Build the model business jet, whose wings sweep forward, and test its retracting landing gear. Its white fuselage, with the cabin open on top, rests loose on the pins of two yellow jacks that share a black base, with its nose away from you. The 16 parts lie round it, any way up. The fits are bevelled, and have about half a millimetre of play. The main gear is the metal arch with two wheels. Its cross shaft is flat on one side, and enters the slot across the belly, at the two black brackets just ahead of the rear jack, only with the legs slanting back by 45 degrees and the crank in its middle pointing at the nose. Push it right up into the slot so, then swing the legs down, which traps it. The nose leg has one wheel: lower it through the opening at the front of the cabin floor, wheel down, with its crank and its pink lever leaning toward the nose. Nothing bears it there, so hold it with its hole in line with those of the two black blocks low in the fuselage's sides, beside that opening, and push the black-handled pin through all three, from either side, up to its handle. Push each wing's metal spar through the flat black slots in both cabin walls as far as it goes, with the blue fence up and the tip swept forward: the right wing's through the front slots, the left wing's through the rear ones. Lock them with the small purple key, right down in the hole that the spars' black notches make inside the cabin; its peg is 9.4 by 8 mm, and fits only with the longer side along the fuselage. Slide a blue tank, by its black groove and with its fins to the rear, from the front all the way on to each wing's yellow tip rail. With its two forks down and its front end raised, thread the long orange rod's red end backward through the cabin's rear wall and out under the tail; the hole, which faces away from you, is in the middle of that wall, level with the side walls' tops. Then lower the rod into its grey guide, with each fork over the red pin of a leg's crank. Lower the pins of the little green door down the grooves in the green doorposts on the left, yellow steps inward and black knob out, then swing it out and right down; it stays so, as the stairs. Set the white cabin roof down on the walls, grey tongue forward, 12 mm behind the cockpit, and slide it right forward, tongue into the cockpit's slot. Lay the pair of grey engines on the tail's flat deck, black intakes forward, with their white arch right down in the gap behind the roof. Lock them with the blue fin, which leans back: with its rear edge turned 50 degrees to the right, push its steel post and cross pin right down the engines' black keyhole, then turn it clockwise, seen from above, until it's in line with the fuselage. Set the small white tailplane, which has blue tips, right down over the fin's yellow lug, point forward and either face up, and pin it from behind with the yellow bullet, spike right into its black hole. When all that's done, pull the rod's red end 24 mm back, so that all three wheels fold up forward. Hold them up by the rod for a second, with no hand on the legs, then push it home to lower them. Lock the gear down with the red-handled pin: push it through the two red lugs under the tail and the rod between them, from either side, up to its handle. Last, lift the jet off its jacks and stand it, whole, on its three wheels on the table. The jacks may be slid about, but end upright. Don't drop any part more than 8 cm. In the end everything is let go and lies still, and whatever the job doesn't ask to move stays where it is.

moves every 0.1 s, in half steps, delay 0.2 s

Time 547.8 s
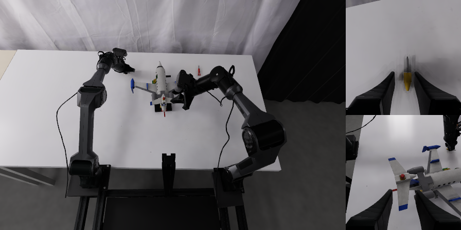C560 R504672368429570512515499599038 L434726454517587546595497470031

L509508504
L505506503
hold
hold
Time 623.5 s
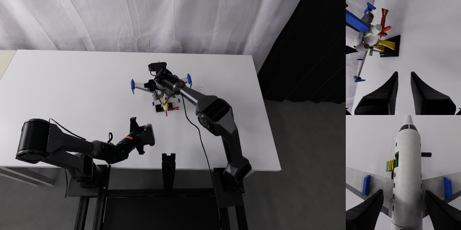C560 R490698403493586551599499516069 L474701346534561571520569431020

R510508500
R510506500
R510506500
R510506500
R508506500
R506502501
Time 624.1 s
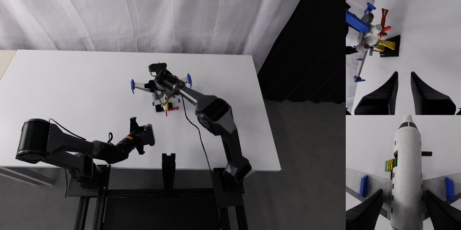C560 R490699403493586550599499515069 L474701346534561571520569431020

hold
hold
hold
hold
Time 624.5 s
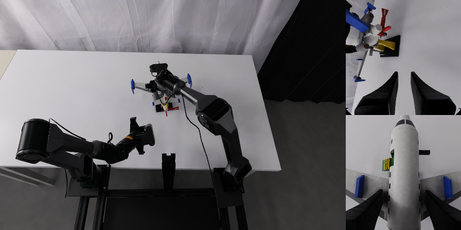C560 R491700403494586550599499514069 L474701346534561571520569431020

R498498500500498500460
R498498500500498500460
R500498500500498500460
R500498500500500500460
R500498500500500500460
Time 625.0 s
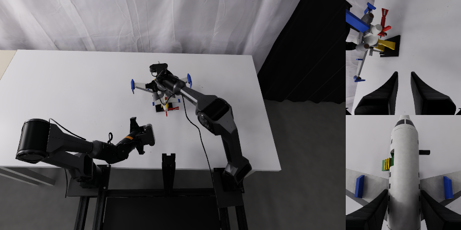C560 R491700403494586550599499514052 L474701346534561571520569431020

R500498500500500500460
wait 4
R500492500
R500484500
R500478500
R500470500
R500454508
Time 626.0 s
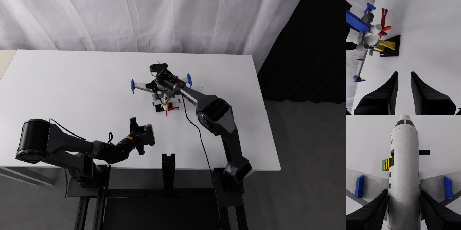C560 R491700403494587549599499515052 L474701346534561571520569431020

R499438515
R499424521
R498410527505500505490
R498418525510500506490
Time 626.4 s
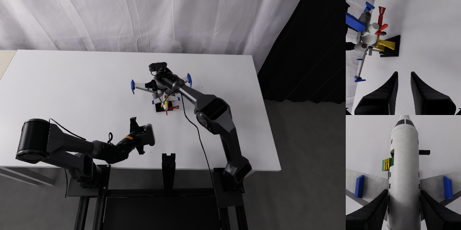C560 R491698404497589545599496515052 L474701346534561571520569431020

R494430520512500507490
R491444513512498507490
R488450509510498508490
R486450512512498507490
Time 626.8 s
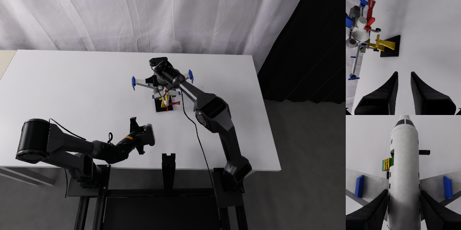C560 R492694406498590544599496514052 L474701346534561571520569431020

R486448512513498509490
R488452509513498509490
R491462506510498506490
R493472506508498506490
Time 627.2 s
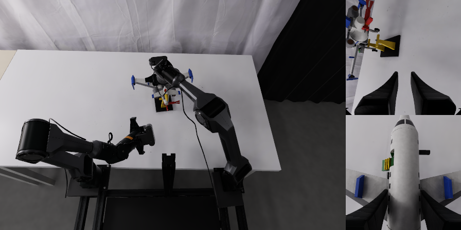C560 R492692406496589546599497514052 L474701346534561571520569431020

R493482504505498505490
R495492503
hold
hold
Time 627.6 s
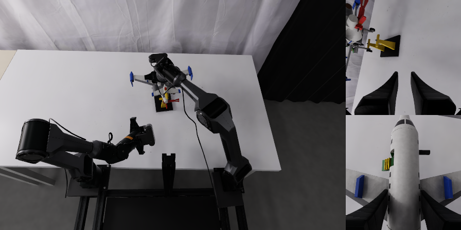C560 R491689407494587548599499514052 L474701346534561571520569431020

hold
R522502499500504500490
R545502497500508500490
R569502496500512500490
R584502500500514498490
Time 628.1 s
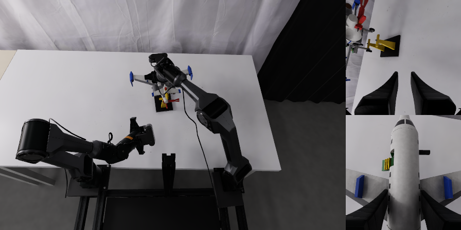C560 R492689406494587549599499515052 L474701346534561571520569431020

R591502501500516498490
R593502500500516498490
R590504499500516500490
R588504499500516500490
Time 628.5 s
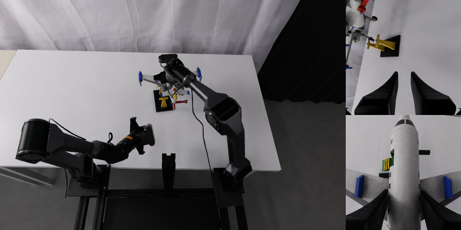C560 R505688405497587549600498509052 L474701346534561571520569431020

R588506499500516500490
R588506497500516500490
R588506497500514498490
R588506497500514498490
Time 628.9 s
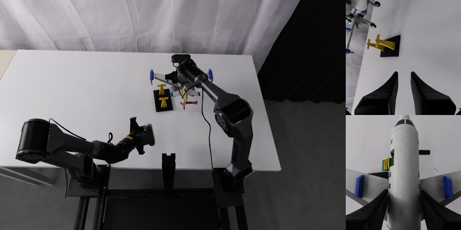C560 R518688405500587549600499501052 L474701346534561571520569431020

R587508495500514498490
R587510495500514498490
R579522495498512499490
R573534497498510499490
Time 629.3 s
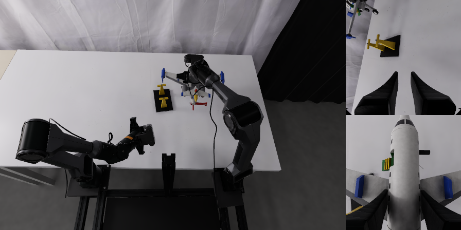C560 R532687404504587549600500493052 L474701346534561571520569431020

R553552498498506499490
R534564498
R518570498
R508572500
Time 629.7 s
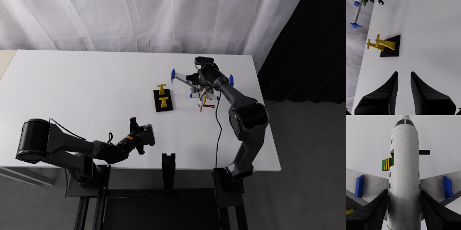C560 R541693404506587549599499489052 L474701346534561571520569431020

R507576502
R506576501496506499490
R506564499496506499490
R505554497496504499490
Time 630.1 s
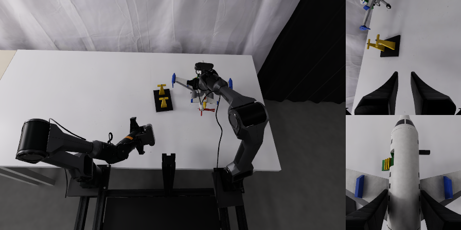C560 R541701404506586551599499490052 L474701346534561571520569431020

R503546495
R503542495
R505542495494502499490
R504540493493502498490
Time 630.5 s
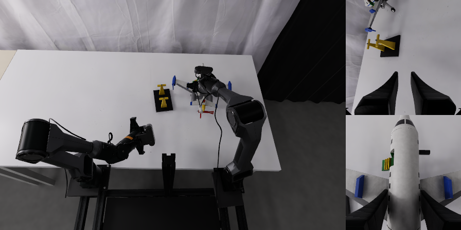C560 R542705404506586551599500489052 L474701346534561571520569431020

R504540493493504498490
R506540492493504498490
R504540491494502499490
R504540491494502499490
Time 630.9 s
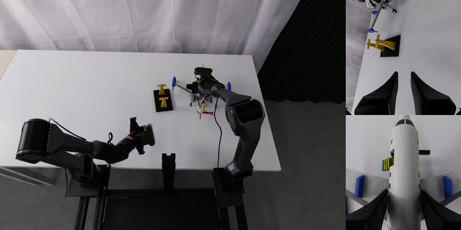C560 R542708405507586551599499489052 L474701346534561571520569431020

R504542491494502499490
R504536491493502498490
R506532490493502498490
R506528490491502498490
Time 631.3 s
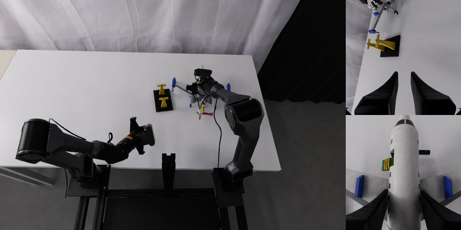C560 R542710405506585552599500489052 L474701346534561571520569431020

R506526490491504498490
R504526491493502498490
R504526491494504499490
R504522491494504499490
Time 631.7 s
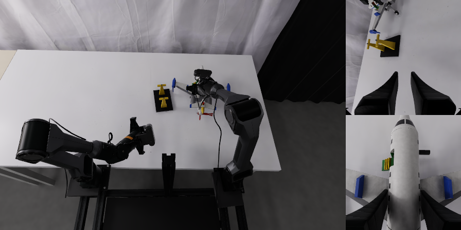C560 R542711405506586551599499489052 L474701346534561571520569431020

R504514493
R502510493
R504512493
R503514495
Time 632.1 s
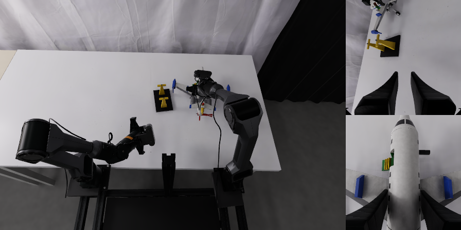C560 R542712404507586550599499488052 L474701346534561571520569431020

R503512495
R503512495
R503512495
R502510493
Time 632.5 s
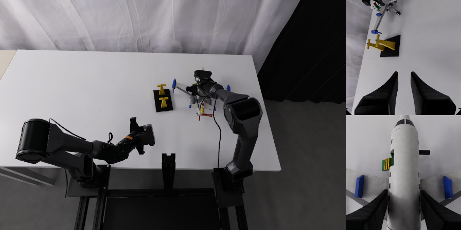C560 R542712404507586550599499488052 L474701346534561571520569431020

R501510494
R501512494
R503510495
R503510495
R501510496
R501508496
R501508496
R501508496
R501508496
R501508496
R501506496
R501506496
R501506496
R501506498
R501506498
R501504498
R501504498
R501504498
R501504498
R501504498
R501504498
R501504498498500499521
R500504498498500500521
R500504498500500500517
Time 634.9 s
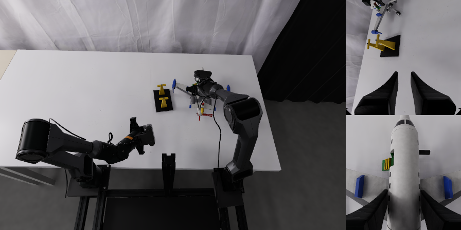C560 R542712404507586550599499488053 L474701346534561571520569431020

hold
hold
hold
hold
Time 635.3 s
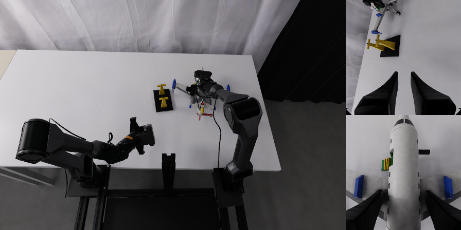C560 R542712405507586550599500488070 L474701346534561571520569431020

R501480496
R500462492
R501442487
R499424488
R496398493
R495382495509498502500
R494372493508498500500
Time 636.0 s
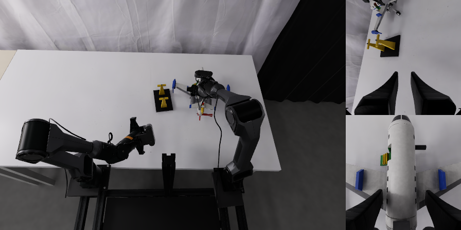C560 R542705401508588547599498487070 L474701346534561571520569431020

R495370489506500501500
R497380488506500501500
R499390486506500501500
R498420492506498501500
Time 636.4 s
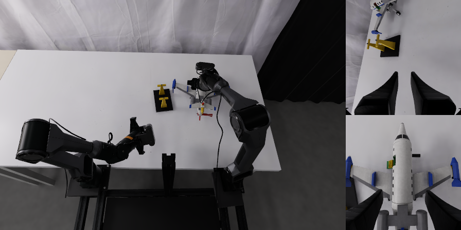C560 R542691400508588548599498487070 L474701346534561571520569431020

R499444496506498501500
R498460500507498502500
R498464500507500502500
R499464502507500502500
